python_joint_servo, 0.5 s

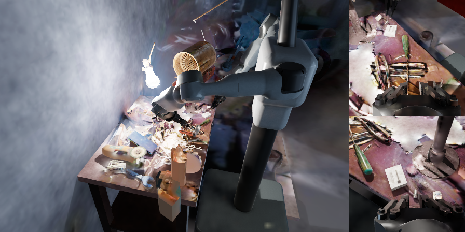R joints -27 -8 -66 112 64 4 -1, 297 -372 38, 49 31 -82, 52 -86 -1, 22. L joints 155 75 -79 -64 -53 -18 54, 416 -49 85, -41 -53 -74, -81 58 3, 24. Camera 210 1049 925, 21 -80 -57, -97 -25 0
right.servo_j([-0.475, -0.139, -1.150, 1.955, 1.122, 0.061, -0.021])
right.gripper.move(0.022)
left.servo_j([2.713, 1.312, -1.387, -1.111, -0.931, -0.306, 0.949])
left.gripper.move(0.024)

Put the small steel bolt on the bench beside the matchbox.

right.servo_j([-0.473, -0.307, -1.140, 2.047, 1.115, 0.078, -0.087])
